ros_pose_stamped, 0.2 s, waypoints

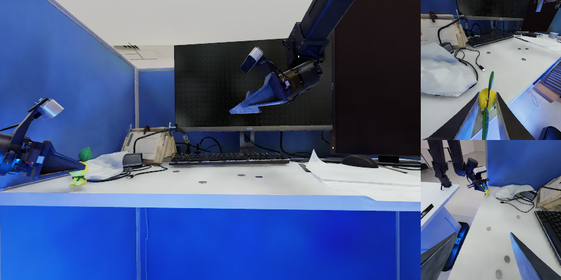R 397 -100 162, -12 89 -43, 99 13 -1, 87. L 335 222 46, 74 -60 -30, -63 -78 1, 25. Camera -30 -33 94, 100 0 0, 0 -100 -1
right_pose: {position: {x: 0.3973, y: -0.0999, z: 0.1622}, orientation: {x: -0.561, y: -0.634, z: -0.350, w: 0.401}}
right_gripper: {position: 0.0869}
left_pose: {position: {x: 0.3348, y: 0.2223, z: 0.0462}, orientation: {x: 0.760, y: -0.266, z: 0.557, w: 0.203}}
left_gripper: {position: 0.0247}

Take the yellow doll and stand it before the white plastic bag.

right_pose: {position: {x: 0.3958, y: -0.0972, z: 0.1621}, orientation: {x: -0.562, y: -0.633, z: -0.347, w: 0.403}}
right_gripper: {position: 0.0880}
left_pose: {position: {x: 0.3359, y: 0.2219, z: 0.0422}, orientation: {x: 0.759, y: -0.267, z: 0.558, w: 0.202}}
left_gripper: {position: 0.0000}
